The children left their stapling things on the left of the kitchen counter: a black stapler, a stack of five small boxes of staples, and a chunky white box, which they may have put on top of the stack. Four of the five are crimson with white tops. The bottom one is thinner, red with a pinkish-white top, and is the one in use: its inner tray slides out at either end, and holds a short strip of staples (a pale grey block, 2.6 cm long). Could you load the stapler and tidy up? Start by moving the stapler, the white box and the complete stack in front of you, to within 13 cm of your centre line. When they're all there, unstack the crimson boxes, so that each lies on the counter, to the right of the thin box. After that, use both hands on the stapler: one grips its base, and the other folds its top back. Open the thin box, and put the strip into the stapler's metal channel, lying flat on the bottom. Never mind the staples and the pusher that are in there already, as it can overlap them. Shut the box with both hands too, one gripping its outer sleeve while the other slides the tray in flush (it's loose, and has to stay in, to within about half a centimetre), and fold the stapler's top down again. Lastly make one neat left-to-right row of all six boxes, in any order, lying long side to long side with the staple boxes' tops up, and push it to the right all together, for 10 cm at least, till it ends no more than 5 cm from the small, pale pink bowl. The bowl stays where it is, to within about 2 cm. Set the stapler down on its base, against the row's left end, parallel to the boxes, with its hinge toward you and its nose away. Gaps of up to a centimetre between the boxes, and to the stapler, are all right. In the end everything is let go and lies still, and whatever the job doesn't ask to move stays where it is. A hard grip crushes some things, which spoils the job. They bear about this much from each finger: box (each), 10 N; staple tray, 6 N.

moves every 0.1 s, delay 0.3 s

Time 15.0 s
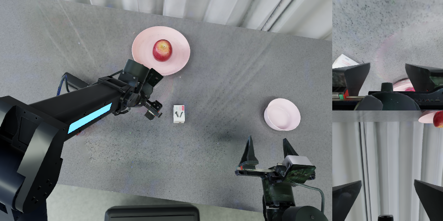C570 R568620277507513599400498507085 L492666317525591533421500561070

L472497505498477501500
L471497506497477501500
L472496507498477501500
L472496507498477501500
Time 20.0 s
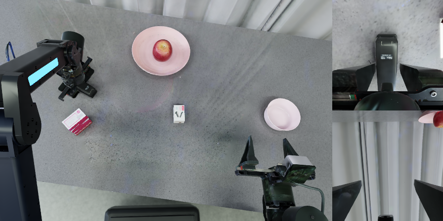C570 R568620277507513599400498507085 L433676336480597509454499411047

L500501501500501500489
L500501501500501500489
L500500502500500500489
L500500501500500500491
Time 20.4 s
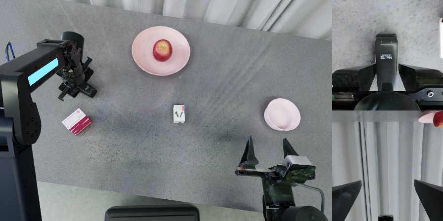C570 R568620277507513599400498507085 L433677336480598509454499411040

L500500500500500500494
L500500500500500500494
L500494500500500500504
L500488500
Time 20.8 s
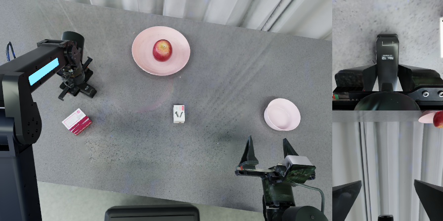C570 R568620277507513599400498507085 L433677337480597509454499411034

L500484500
L500480502
L500484504
L500489503
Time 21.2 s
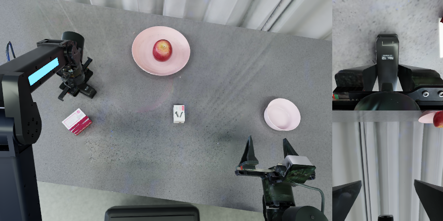C570 R568620277507513599400498507085 L433676336480598508454497411034

L500493502
L500494502
L500493503
L500493503
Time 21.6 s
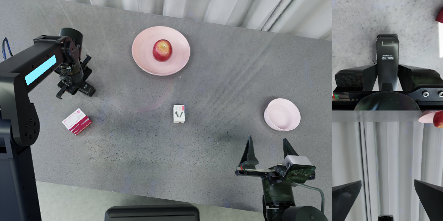C570 R568620277507513599400498507085 L433673336480598508454497411034

L500494502
L500497501
hold
hold
hold
